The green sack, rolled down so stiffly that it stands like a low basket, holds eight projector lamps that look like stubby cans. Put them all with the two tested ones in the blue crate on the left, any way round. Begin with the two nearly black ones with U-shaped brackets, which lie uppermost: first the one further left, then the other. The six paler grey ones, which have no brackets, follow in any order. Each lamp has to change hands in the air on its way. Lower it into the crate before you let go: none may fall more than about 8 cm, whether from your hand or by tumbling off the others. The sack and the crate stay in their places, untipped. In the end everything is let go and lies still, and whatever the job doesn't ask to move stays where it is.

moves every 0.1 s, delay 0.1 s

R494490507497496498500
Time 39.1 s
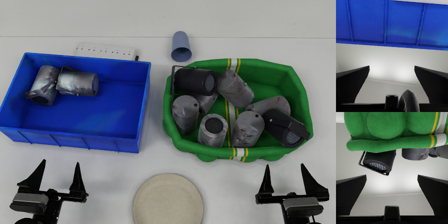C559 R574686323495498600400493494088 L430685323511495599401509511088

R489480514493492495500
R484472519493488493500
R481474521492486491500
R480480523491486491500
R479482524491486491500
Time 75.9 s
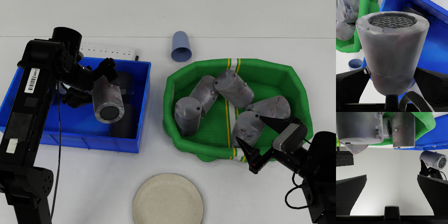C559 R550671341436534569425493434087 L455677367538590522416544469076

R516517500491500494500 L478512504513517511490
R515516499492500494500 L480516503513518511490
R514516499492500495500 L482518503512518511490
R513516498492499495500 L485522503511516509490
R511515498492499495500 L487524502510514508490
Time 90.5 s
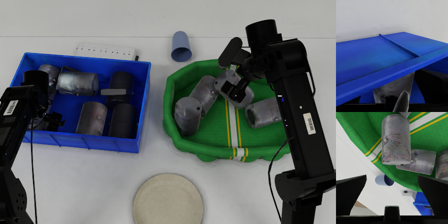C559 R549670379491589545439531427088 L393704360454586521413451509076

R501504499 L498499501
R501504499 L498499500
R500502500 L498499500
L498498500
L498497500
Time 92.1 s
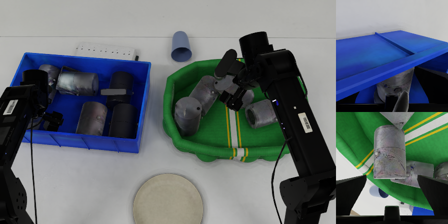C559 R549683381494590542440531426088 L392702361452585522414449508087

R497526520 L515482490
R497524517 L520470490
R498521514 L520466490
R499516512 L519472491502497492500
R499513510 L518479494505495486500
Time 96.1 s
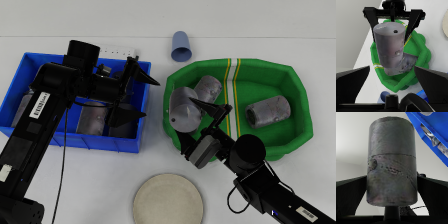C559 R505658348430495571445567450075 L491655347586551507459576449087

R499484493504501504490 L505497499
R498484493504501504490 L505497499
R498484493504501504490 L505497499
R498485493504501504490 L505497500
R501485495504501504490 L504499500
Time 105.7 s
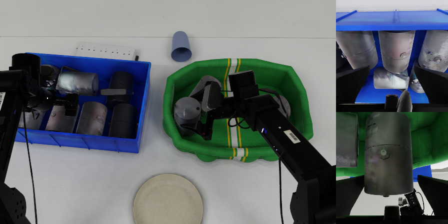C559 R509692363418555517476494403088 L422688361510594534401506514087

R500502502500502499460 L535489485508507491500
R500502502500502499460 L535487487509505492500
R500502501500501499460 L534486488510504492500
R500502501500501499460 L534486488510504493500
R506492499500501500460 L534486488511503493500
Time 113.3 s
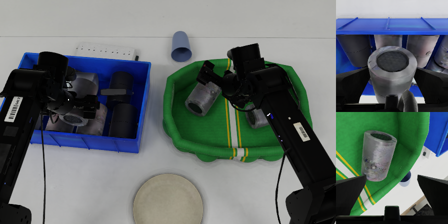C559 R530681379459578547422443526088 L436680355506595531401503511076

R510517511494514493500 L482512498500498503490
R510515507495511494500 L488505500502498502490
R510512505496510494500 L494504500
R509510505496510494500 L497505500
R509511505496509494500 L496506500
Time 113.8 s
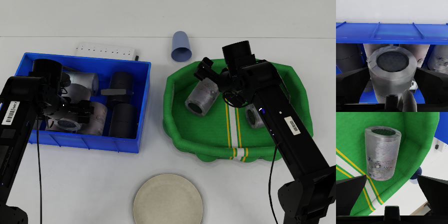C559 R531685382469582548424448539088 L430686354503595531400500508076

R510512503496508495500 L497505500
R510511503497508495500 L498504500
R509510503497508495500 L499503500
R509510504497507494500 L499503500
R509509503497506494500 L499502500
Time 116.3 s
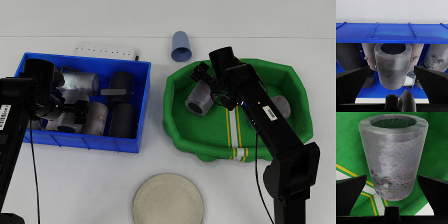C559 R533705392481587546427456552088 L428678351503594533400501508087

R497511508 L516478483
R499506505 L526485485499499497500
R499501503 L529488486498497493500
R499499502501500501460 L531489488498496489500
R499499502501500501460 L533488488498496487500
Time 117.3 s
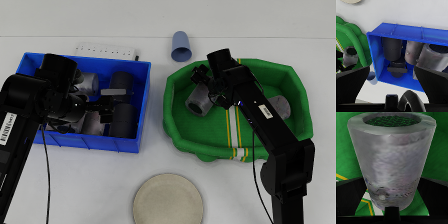C559 R532707392480587545427456552076 L456663341528591532404527506087

R484469483505492517490 L531487489498497491500
R484469483506491520490 L529489490497497491500
R485469485507491520490 L528489491497497492500
R484468484508491520490 L526489492498497492500
R482466482508490521490 L525491493497497493500
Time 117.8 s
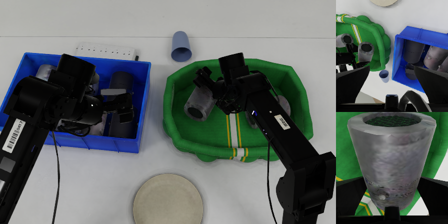C559 R527697383455577546435437542076 L471657336539586532409541503087

R481466482508490521490 L524492494498497493500
R481465482508491521490 L524491494498497494500
R480465482509491522490 L523492495498497494500
R480464482509490522490 L522492495498497495500
R480463482509490522490 L520494496498498495500
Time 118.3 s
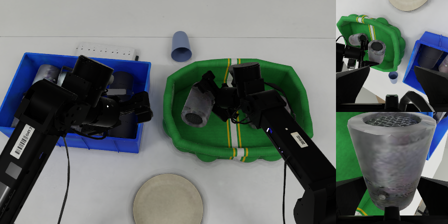C559 R519685373429554545454416529076 L483652332548582531414551500087

R480463482509490521490 L519495497498498496500
R479463482509489521490 L517495498499498496500
R479463482510489522490 L517496497499498497500
R479463481510489522490 L515496498
R480462480510489521490 L514496499499498499500
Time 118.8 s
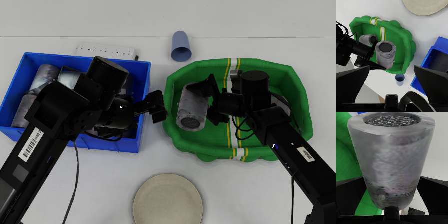C559 R512676366413530540475405518076 L492648330553579530417556499087

R481462480510489519490 L510499500
R483465481509490516490 L507501500
R486469483508492513490 L505502500
R489473484506494509490 L503502501
R491477486505496506490 L502503501
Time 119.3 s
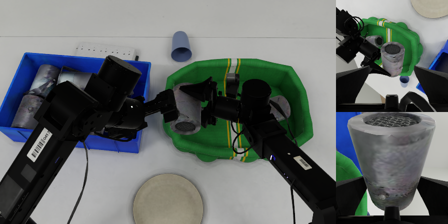C559 R505666360406509533494401510076 L496646329555578530418558499087

R493480488505496505490 L501504501
R494483490505497504490 L500504501
R495484490504497503490 L500503502
R495483490504497503490 L500503502
R495483491504498503490 L500504502
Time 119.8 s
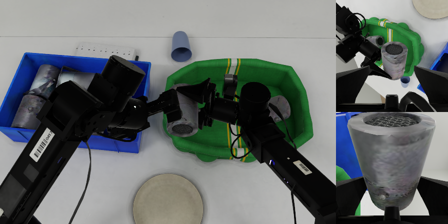C559 R503662357405505531498400509076 L498646328555578530418558499087

R496485492504498503490 L500504502
R497487493504498502490 L499504502
R498488495504498502490 L498505502
R498489495504498501490 L498505502
R498489495504498501490 L498505502
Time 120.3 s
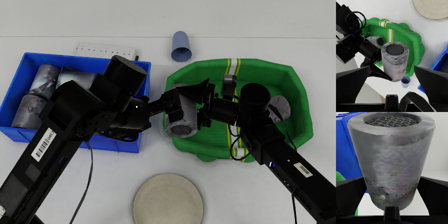C559 R502661356405504531499400509076 L498646328554579530418557498087

R499489496504499501490 L498504502
R499489496504499502490 L499503501
R499491497504499501490
R499495498
R500498499
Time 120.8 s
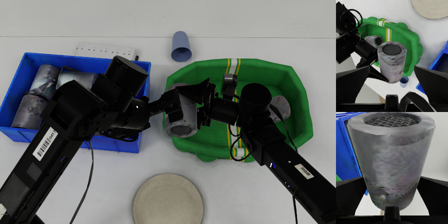C559 R502659355405502530499400506076 L497647329553579530417556497087

R500498499
hold
hold
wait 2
L506508504500500499500
L512516508500501498500
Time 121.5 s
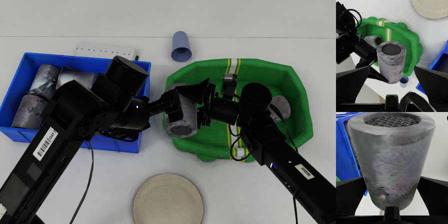C559 R502658355405502530499400505076 L498648329552580530417555497087

L518519511
L520517511502501497500
L519514510502501497500
L517514509
L514511508
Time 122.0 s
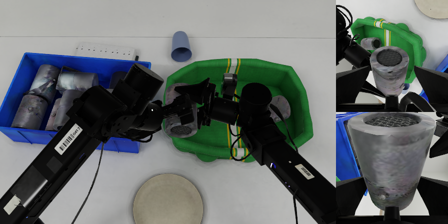C559 R502658355405502530499400505076 L505659333553580529417556497087

L511509506
L507503505
L504500503
L502498502501500499460
L502497501501500499460
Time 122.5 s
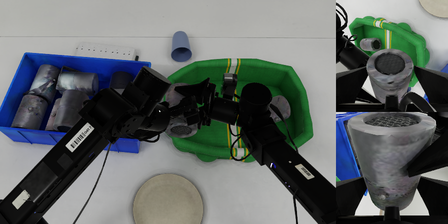C559 R502658355405502530499400505076 L508661335554579529418557498076

L500499501501499500460
L500499501501499500460
R500500500500500501514 L500499501501499500460
R500500500500500501514
R513500495500500500512 L489501504
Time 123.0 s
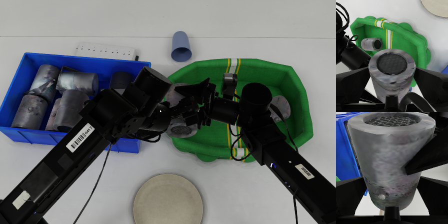C559 R502657355404501529500400504087 L508662335554579529418557497076

R526504491 L478500507501500501490
R535503487 L468505511502500504490
R535503486 L464509513502501508490
R530510489495502496500 L469509510503503508490
R527515494491505492500 L472508508503505508490
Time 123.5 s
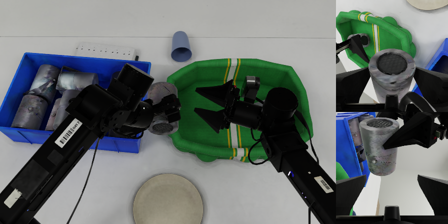C559 R518656350406503533498400504088 L493667340545584530412548496076

R524518500488509488500 L471509508503504508490
R522520504486511486500 L470509509503504509490
R524522506485512485500 L470509510503504509490
R526524507485513485500 L470508510503504510490
R528525507485513484500 L469508509503504510490
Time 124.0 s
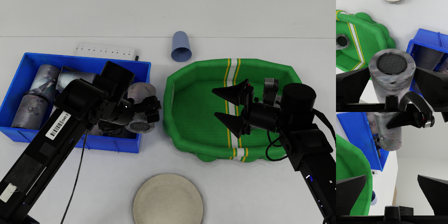C559 R528660352414524545483404521088 L479673344532590530406534499076

R529526507486512485500 L469508509503504511490
R531527508486512485500 L471507508502504511490
R532527508485512485500 L474505508502504510490
R532526508485512485500 L477506506502503510490
R532526507486512486500 L479506506502503510490
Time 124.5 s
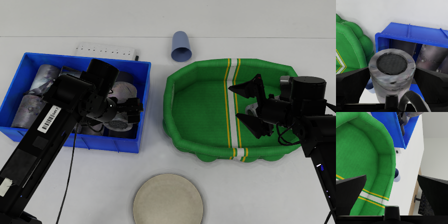C559 R542667357432550553470414541088 L464677348517594531401517502076

R532527507486512486500 L480506505501503510490
R533526507486511486500 L480506505501503510490
R533526507485511486500 L484510503501503508490
R533526506485512486500 L487512502501502505490
R532525505484512486500 L491510503502502503490
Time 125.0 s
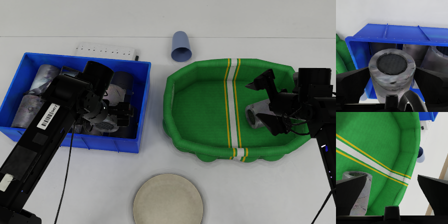C559 R557676363453570554463429561088 L455683348503596529400502505076

R532524505484512485500 L491507504503501502490
R531524504484513485500 L495505504503501500490
R529523502484513486500 L497505503
R520518498488509491500 L501500503503501499490
R516517497488508491500 L501500503503501499490
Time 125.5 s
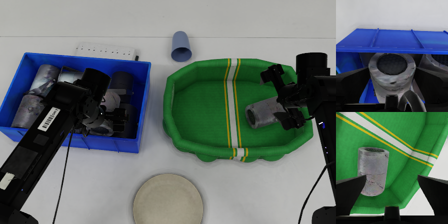C559 R570682367477586546463448577088 L452688349500596529400499505076

R516515498488509491500 L501500503503501498490
R516516498488509490500 L501501502502501498490
R510514495490506493500 L502498503502501498490
R509512494492504494500 L502497503502501498490
R509511495492504495500 L502498502502501498490
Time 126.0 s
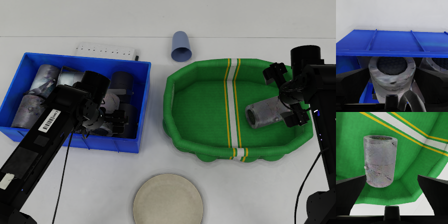C559 R575685368490591540466459585088 L451690349500595530400498505076

R510512495491505494500 L502499502502501498490
R510512495491505494500 L502499502502501498490
R510512494491505494500 L502499502502501498490
R510512494491505494500 L502499501
R507511494492503496500 L501498501
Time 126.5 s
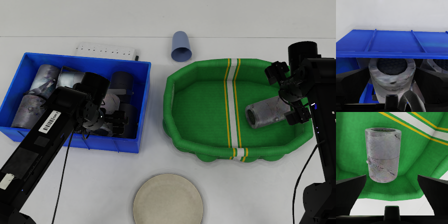C559 R579686369498594535469466589088 L451691349501595531400499506076

R504510493494502497500 L501498500
R502508493495501498500 L501498500
R502508493495501498500 L501497500
R502508493496501498500 L501497500
R502507493496501498500 L501498500
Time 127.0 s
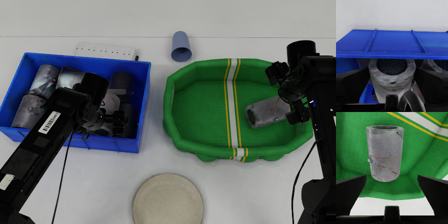C559 R579687369500594533470469590088 L451691349501595531400499506076

R502506495496501499500 L501498500
R501503497 L501498500
R501502498 L501499500
L501499501
hold
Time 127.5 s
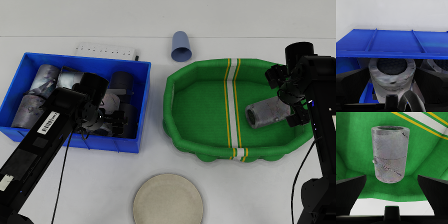C559 R580688367501595530470472591088 L451691349502595531400500506076

hold
R502511502500502500500 L501499501500500500514
R504521503500504500500 L501499501500500500512
R505527507 L500500500500500500511
R504525510 L500503498
R503523511 L499491493
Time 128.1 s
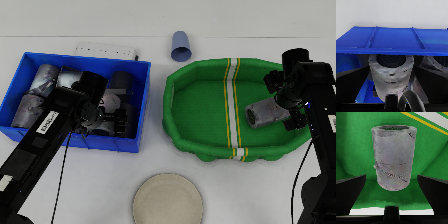C559 R581697368502596528473473592088 L452690350502595532400500506087

R502523511 L499477488
R502520509 L498467485
R502517508 L498465483
R502513507 L504469483499500496500
R501512506 L510472482499501492500
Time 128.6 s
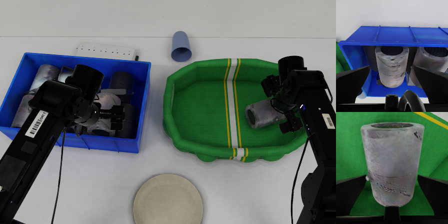C559 R582707371502596529474472592088 L452676345503594534400501507087

R501507503 L517476484498502486500
R500503502 L520480486497502483500
R500501501501499500460 L522483487497502483500
R500501501501499500460 L523483488497502483500
R500501501500499500460 L524483489496502484500
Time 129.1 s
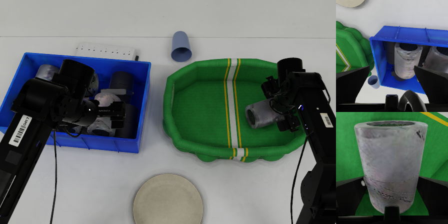C559 R582708372502595530474472592075 L460666340526591532404524510087

R500501501500499500460 L525484490496502485500
R493490499500498501460 L525486490496502487500
R486479498 L525488491495502487500
R478473495500493507490 L524489493495502488500
R474474493501489512490 L523490493495501489500
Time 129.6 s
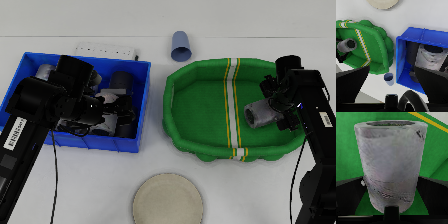C559 R578704371499596529471472592075 L471659337546584527411545511087

R474477489502487516490 L522490493495501489500
R473477489504486516490 L522490495496501489500
R471477490506487517490 L521490496496501490500
R469478489506487517490 L521491496496501491500
R467478490507487517490 L520491496496501491500
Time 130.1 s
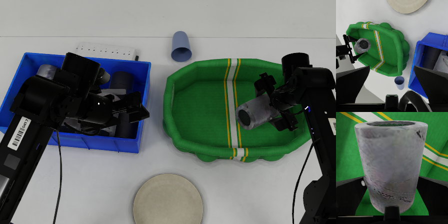C559 R567695366472592529462462584075 L480655334558578522419558510087

R466476491508488517490 L519492496497501492500
R464476492510488517490 L518492497497501493500
R463475493511488517490 L517492497497501494500
R462475494512488517490 L515493497497501495500
R462474495512489517490 L514494497498501496500
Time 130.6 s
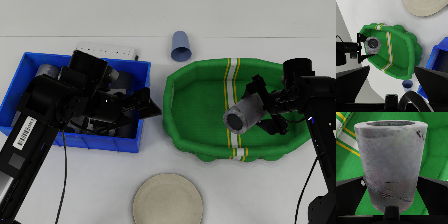C559 R553688361448579532459444572075 L488651333566573519425566509087

R462473495513489517490 L513494497498500497500
R462472495513489517490 L512495498498500497500
R462472495514489516490 L511496498
R462472496515489516490 L510496498
R462471496515489516490 L507498499
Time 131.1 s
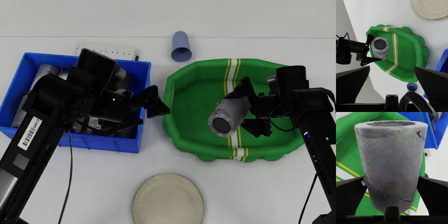C559 R537680358430562534462426556075 L493648331569571517428568508087

R463470496516489516490 L503500500
R463470495516488516490 L501502501
R463469494517488515490 L500502500
R463469494517488515490 L500503500
R463469493517488514490 L500503500
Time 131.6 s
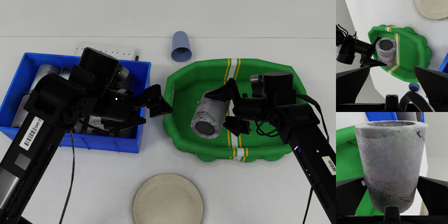C559 R522673357415541534470411535075 L493647331569570517428569508087

R466469493515489512490 L500502500
R470471492513491510490 L500502500
R476474492511493508490
R485480494508495506490
R488482494506496505490
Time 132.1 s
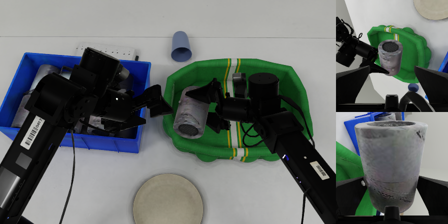C559 R510666355409528531477405519075 L493648331569571517428569507087

R488483494505496504490
R486482494505496503490
R489483495505497503490
R490483496505498503490
R491484496505498503490
